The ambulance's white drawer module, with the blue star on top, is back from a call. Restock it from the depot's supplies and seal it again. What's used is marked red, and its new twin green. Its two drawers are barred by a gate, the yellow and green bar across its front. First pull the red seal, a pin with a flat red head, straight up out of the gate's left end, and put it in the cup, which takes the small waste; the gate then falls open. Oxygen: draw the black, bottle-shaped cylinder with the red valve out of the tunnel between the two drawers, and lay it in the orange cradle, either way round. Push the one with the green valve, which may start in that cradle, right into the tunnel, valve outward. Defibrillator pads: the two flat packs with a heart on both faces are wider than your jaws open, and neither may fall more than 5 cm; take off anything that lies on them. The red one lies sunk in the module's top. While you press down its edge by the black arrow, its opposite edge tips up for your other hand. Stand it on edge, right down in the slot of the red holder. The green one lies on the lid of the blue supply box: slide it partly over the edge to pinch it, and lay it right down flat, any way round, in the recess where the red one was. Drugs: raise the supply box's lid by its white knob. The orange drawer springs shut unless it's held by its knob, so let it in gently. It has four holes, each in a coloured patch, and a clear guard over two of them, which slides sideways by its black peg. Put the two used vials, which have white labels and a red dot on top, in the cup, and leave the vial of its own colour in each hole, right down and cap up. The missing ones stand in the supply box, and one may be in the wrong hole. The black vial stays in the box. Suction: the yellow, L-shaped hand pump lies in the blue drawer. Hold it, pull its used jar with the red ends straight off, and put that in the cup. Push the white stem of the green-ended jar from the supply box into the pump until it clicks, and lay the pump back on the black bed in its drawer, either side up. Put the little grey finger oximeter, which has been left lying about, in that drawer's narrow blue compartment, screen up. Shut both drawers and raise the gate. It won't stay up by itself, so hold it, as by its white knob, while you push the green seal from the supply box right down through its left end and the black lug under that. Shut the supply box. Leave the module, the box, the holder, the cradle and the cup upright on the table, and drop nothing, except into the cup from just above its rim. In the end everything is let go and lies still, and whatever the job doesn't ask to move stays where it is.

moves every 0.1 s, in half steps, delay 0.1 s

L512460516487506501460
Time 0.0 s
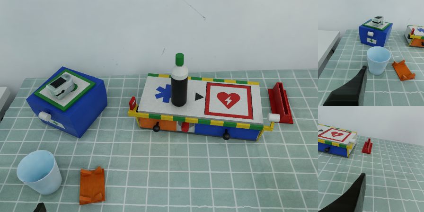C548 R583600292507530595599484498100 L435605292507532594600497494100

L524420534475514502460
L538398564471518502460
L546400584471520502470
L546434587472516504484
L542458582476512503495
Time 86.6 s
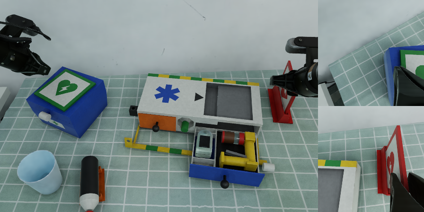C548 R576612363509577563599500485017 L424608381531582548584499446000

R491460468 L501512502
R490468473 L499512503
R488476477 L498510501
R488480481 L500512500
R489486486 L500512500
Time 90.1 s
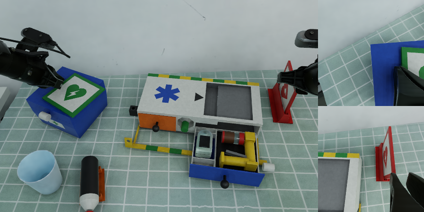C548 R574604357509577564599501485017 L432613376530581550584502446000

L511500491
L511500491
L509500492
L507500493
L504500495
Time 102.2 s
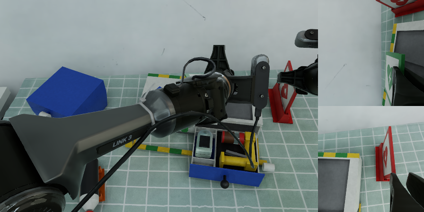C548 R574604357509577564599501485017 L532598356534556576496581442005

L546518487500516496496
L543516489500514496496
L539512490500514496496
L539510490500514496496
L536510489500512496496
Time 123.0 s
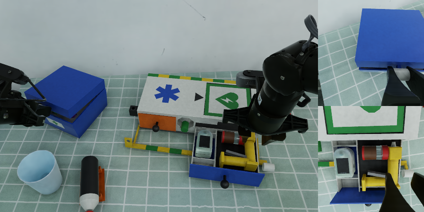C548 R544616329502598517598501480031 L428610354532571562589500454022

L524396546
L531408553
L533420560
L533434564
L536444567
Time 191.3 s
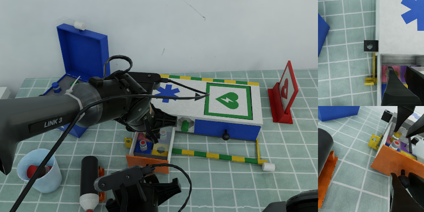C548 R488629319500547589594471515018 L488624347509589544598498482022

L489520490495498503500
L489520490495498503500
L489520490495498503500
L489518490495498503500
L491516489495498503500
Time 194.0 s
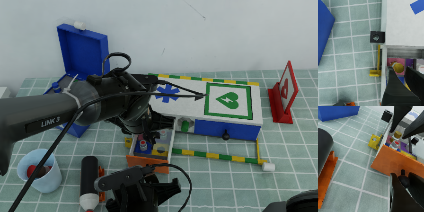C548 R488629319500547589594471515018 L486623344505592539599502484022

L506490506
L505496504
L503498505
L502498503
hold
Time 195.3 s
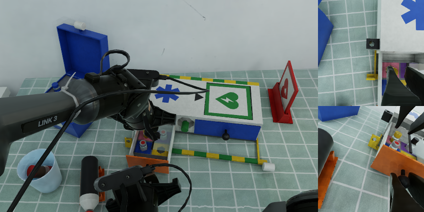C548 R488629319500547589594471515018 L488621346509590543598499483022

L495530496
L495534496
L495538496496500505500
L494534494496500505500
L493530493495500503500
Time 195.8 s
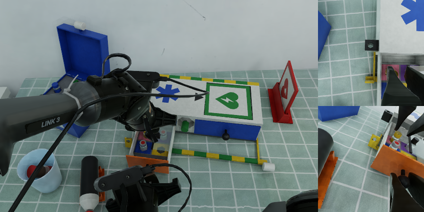C548 R488629319500547589594471515018 L488623346509590543598498483022

L493524493495498503500
L493522493496498505500
L493522493493498504500
L493522493493498504500
L493520493496500505500
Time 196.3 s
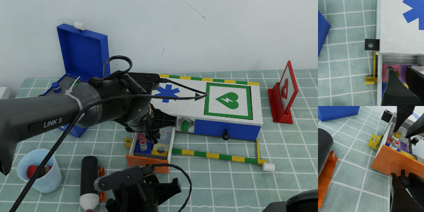C548 R488629319500547589594471515018 L488625346509590543599499483022

L494512494
L495506496
hold
hold
hold
L499502498500500500478
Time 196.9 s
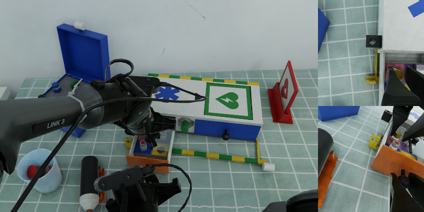C548 R488629319500547589594471515018 L487626346508590542599500483022

L499502498500500500478
L499500498500500500485
L499502498500500500485
L499502498500500500485
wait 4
L499472498
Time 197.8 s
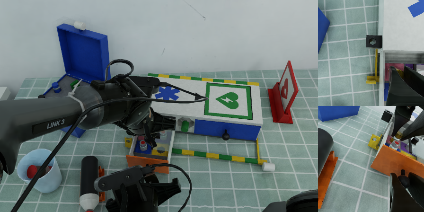C548 R488629319500547589594471515018 L487626346508590542599500483015

L499442498
L499408498498504501490
L500380500500508500490
L509386511500522500490
L524400523501536497490
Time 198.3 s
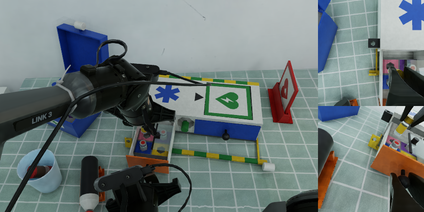C548 R488629319500547589594471515018 L487615345506591540598502480015

L535430544502538496490
L540456553502532496490
L541480554502524496490
L534490547501518497490
L526488538502514499490
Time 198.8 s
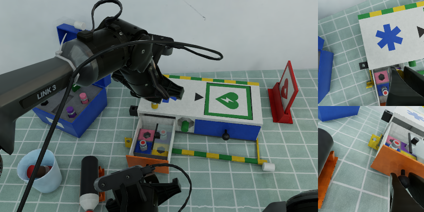C548 R488629319500547589594471515018 L494606353516591538591501459015

L519492530503510498490
L515496524502508496490
L514498522504506495490
L514496522504506495490
L514494522506506494490
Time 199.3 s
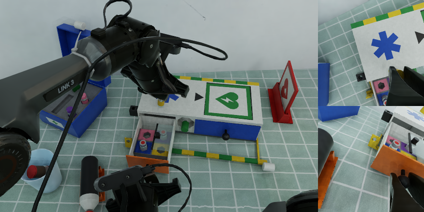C548 R488629319500547589594471515018 L497609357517592535588501453015

L513492525506506494490
L514492526506506494490
L513488525507504493490
L510484520507502493490
L508482516506500494490
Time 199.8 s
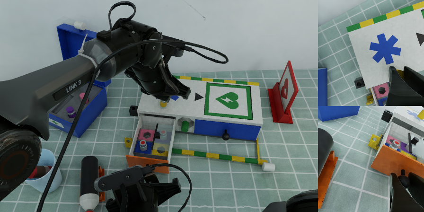C548 R488629319500547589594471515018 L499611358519592535587501450015

L507482515506500494490
L507482515506500494490
L507482515506500494490
L506484513504500495490
L504490510
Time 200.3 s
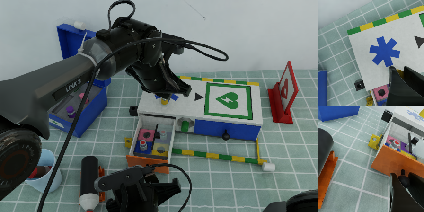C548 R488629319500547589594471515018 L499610359520591536587501450015

L500494504
hold
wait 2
L500506500
L502512499499502498490
L502516499498502497490
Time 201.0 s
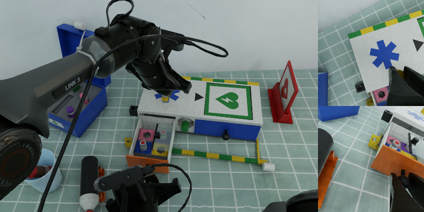C548 R488629319500547589594471515018 L500609361521590537587500450015

L501518497
L498516497
L498514497
L498510497
L498508497
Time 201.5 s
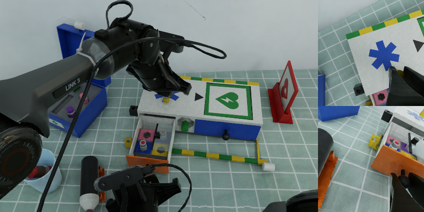C548 R488629319500547589594471515018 L500611361523590536586498449015

L498508497
L498508497
L498506497
L499504498
hold
L499502498499500498514
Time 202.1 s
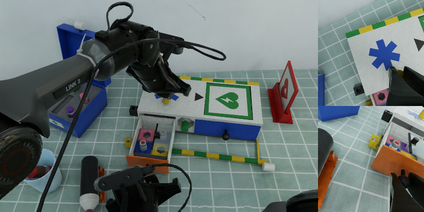C548 R488629319500547589594471515018 L500611360523590536586498449015

L499502498499500498513
L499502498500500500510
hold
L503496501
L502496499
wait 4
L489466479499494498500
L478436457497488499500
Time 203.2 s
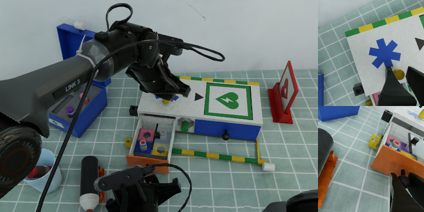C548 R488629319500547589594471515018 L499612360523591535586497450027

L465456441496478500500
L461492430491472501500
L463524434489472502500
L466540439491472501494
L470538445494474502494
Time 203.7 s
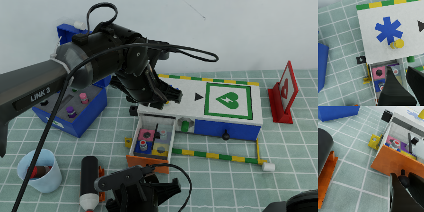C548 R488629319500547589594471515018 L491610347516593534594496466025

L476532454496478500500
L481524462497482499500
L488512477499488498500
L493512485500492500500
L496516490498494501500
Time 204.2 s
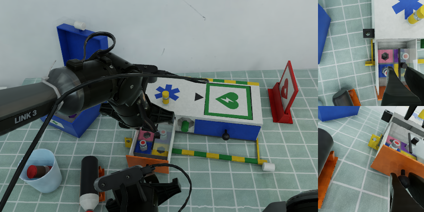C548 R488629319500547589594471515018 L487615339512594533597496478022

L497518492497494502500
L497518492497496502500
L498520494498496504500
L497524492496496505500
L497524492495496503500
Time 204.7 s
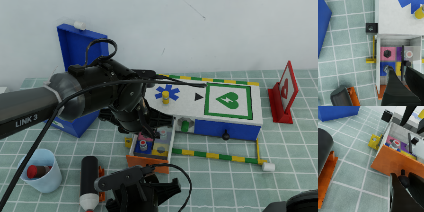C548 R488629319500547589594471515018 L486617338510594532598496481022

L497526492495498503500
L498520494
L500516496
L501512497
L501510497
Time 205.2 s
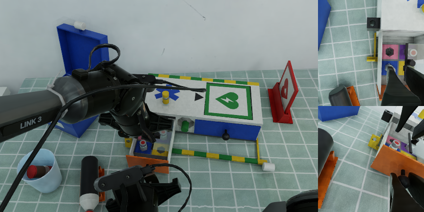C548 R488629319500547589594471515018 L486620337509595531598497482022

L501510497
L501510497
L501508497
L499506498
hold
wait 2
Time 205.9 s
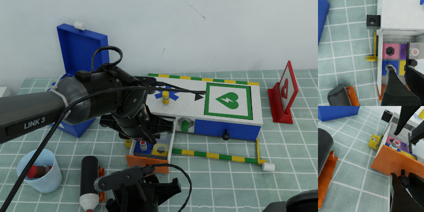C548 R488629319500547589594471515018 L486621337508595530598497482022

hold
L497510499498498504500
L496518500496498505500
L494520499496498505500
L496516498496500505500
L496514498495500503500
L498516497495500503500
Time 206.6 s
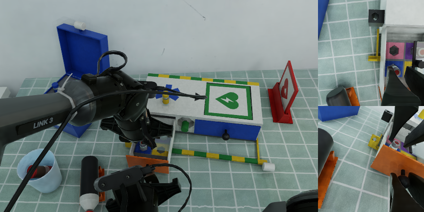C548 R488629319500547589594471515018 L485625337505596528599500483022

L498516497495500503500
L498514497
L499508498
hold
hold
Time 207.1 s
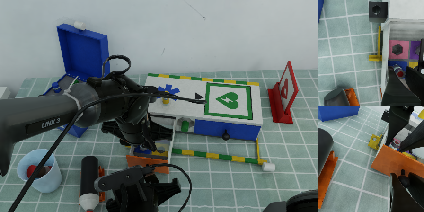C548 R488629319500547589594471515018 L485627336504597526599501483022

hold
hold
L500500500498500501478
L499500498498500501478
L499500498498500501485
L499500498498500501485
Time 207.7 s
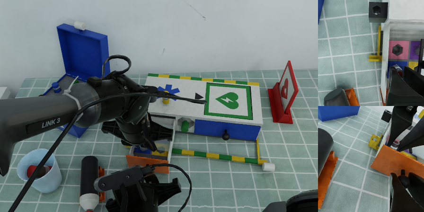C548 R488629319500547589594471515018 L485627336504597526599501483015

L499500498498500501485
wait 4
L501470502
L500442500
L501422502514500491490
L501408502527500483490
L472406489525498484490
L445408480520494487490
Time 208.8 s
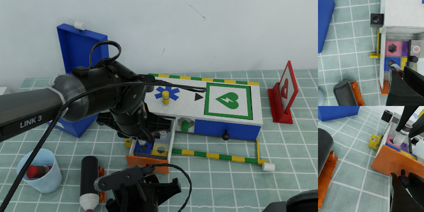C548 R488629319500547589594471515018 L484617336506595530599499483015

L427426475513494494490
L419442473506492498490
L421458469501494502490
L419472466498494501490
L417482462500494500490
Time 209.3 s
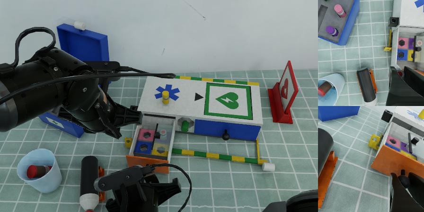C548 R488629319500547589594471515018 L469604330507593536599498488015

L417490462500492500490
L417492462500492500490
L417494465500492500490
L418494464501494502490
L418496464499494503490
